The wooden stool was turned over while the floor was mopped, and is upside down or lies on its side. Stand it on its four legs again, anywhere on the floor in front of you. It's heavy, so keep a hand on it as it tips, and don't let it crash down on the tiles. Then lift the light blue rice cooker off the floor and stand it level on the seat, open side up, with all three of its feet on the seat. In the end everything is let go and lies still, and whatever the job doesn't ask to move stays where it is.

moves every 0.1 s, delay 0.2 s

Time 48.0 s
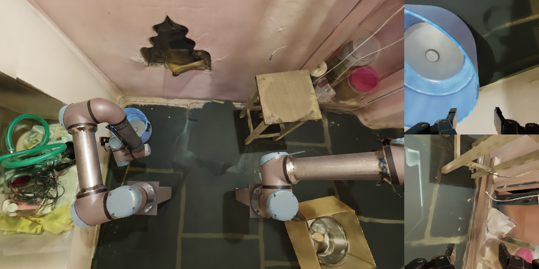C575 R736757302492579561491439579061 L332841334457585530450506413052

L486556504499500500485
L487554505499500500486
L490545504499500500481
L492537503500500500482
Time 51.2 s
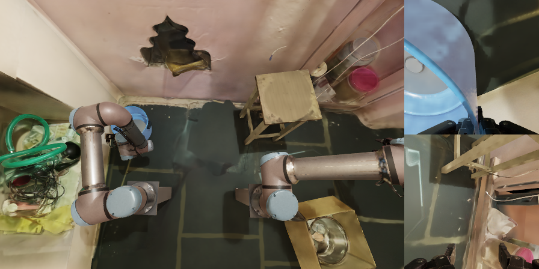C575 R736757302492579561491439579061 L329857340452585521451493413005

L520460539483500511495
L524457545481500512495
L527454550479500513495
L529452554478500513495
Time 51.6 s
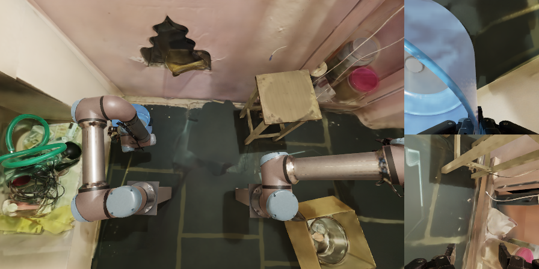C575 R736757302492579561491439579061 L333850347446584510452479415005

L525439545483500511495
L520426534488501508495
L518409522493502505495
L517396515497503503495
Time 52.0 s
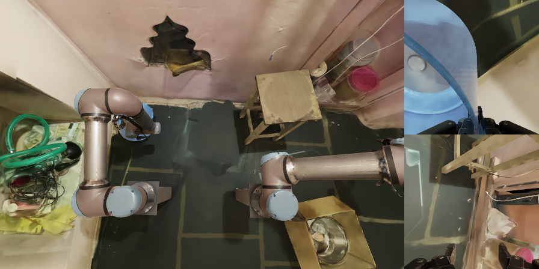C575 R736757302492579561491439579061 L339839358438578495455459421005

L521388508499504502495
L525384505500505501495
L531382504501507501495
L536383503501508500495
